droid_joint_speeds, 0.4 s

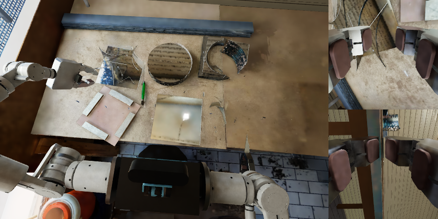R joints 15 -77 -65 -87 5 -74 -64, 175 -524 -1, 100 0 1, 0 -4 100, 18. L joints 118 -48 -101 -96 -147 37 116, 558 475 132, 44 -27 -86, -73 45 -51, 51. Camera 68 -9 1088, 31 2 -95, 8 -100 1

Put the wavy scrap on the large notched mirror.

[-0.03, 0.00, 0.01, -0.03, 0.01, 0.01, 0.00, 0.83, 0.00, 0.00, 0.00, 0.00, 0.00, 0.00, 0.00, 0.50]
